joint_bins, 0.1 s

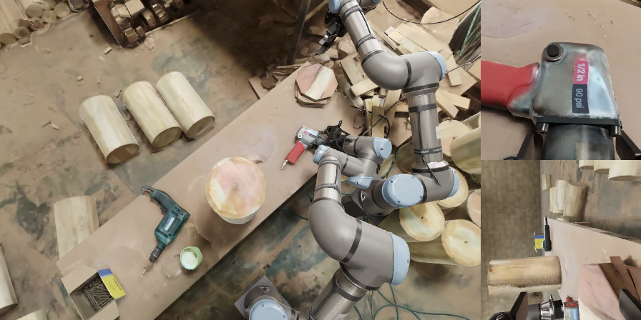R joints -119 -159 -29 -150 146 -72, 642 -571 125, -5 98 -21, 1 -21 -98, 87. L joints -154 -135 -88 -40 131 269, 350 -302 23, 64 20 -75, 44 -89 14, 79. Camera 247 224 1224, 20 -17 -96, -65 -76 0

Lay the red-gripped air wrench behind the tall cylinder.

128 128 128 128 128 128 255 128 128 129 126 128 127 110
